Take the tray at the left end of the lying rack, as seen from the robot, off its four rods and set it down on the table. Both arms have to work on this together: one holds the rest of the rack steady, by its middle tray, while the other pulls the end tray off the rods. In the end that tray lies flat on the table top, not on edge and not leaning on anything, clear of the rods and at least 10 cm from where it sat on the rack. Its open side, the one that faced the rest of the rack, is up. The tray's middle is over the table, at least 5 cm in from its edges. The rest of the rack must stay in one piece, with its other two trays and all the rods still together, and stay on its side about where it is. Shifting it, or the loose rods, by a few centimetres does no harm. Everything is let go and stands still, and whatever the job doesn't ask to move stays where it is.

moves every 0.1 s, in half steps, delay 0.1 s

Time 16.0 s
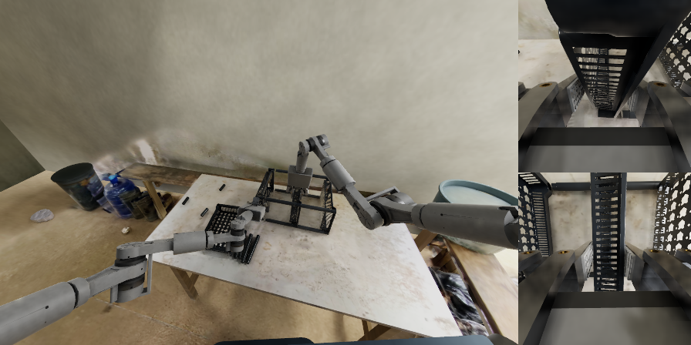C536 R543654408506596526597500474031e577594329 L498666409522556580597498475043e415607310 E500536

L488498505
L494500504
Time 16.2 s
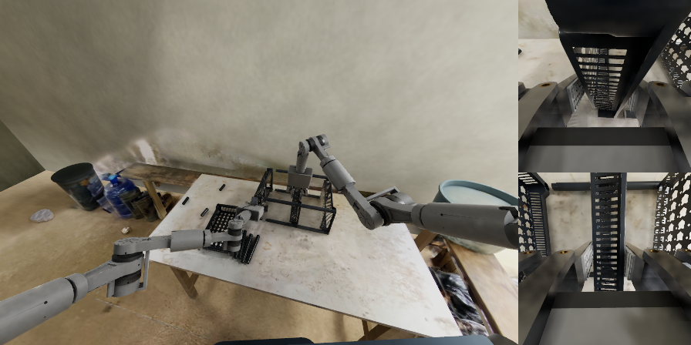C536 R543654408506596526597500474031e577594329 L497666409522556580597499475043e414607310 E500536

hold
hold
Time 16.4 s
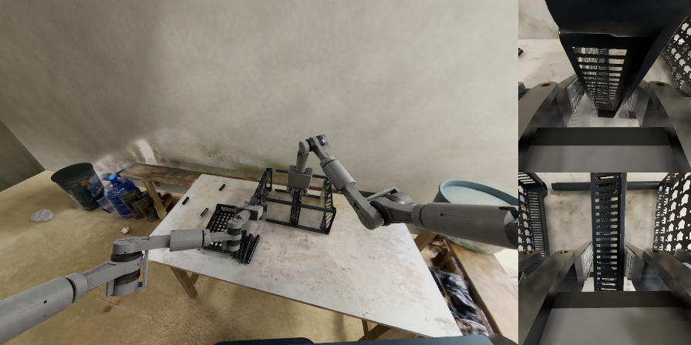C536 R543654408506596526597500474031e577594329 L496666409522556580597499475043e414607310 E500536

hold
R500498500500500500523 L492496494500500496490
R500500498500500500523 L482492489498500490490
